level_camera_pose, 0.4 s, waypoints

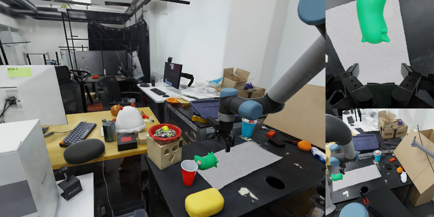R 320 462 709, 5 100 2, -18 -1 98, 78. Camera 579, 0 34 94, 100 -1 0
R580616427505600502482499598078

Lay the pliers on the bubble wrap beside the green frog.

R622614443515599504510494599049
